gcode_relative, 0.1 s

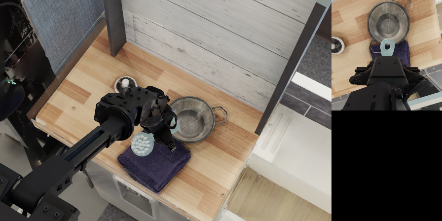R 275 9 72, 13 -6 -99, -32 -95 1, 20. Camera 26 -166 849, 35 22 -91, 53 -85 0

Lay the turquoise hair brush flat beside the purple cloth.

G91 G1 X-0.9 Y-17.2 Z-1.8 A0.0 B0.0 C2.0 S9.2
